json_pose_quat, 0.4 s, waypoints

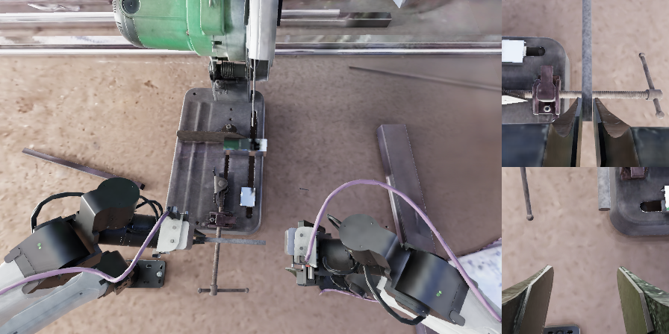R 57 -113 173, 4 82 -57, 100 -8 -4, 59. L 84 81 196, -6 -87 -49, -100 4 5, 10. Camera 56 -31 738, 33 1 -94, 1 -100 -1
{"right": {"position": [0.057, -0.113, 0.173], "rotation": [0.328, -0.655, -0.595, -0.331], "gripper": 0.059}, "left": {"position": [0.084, 0.081, 0.196], "rotation": [0.379, 0.607, -0.614, 0.334], "gripper": 0.010}}

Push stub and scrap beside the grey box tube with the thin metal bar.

{"right": {"position": [0.061, -0.083, 0.189], "rotation": [0.345, -0.632, -0.591, -0.365], "gripper": 0.060}, "left": {"position": [0.074, 0.062, 0.189], "rotation": [0.368, 0.594, -0.631, 0.338], "gripper": 0.000}}
